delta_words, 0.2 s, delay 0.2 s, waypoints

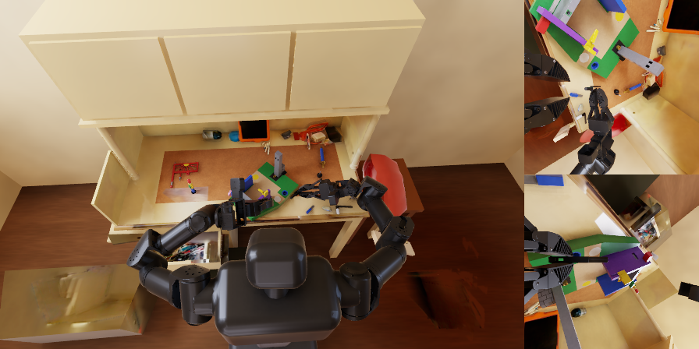R 169 1163 675, -90 41 14, -24 -75 61, 10. L 12 1035 553, 62 58 53, 78 -53 -34, 23. Camera 1249, -1 83 55, 100 1 0

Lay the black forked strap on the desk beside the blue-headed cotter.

R right 5 up 14 away 3 tipnear 3 cw 3 tipright 4 close 10 L left 1 near 1 tipaway 0 open 1
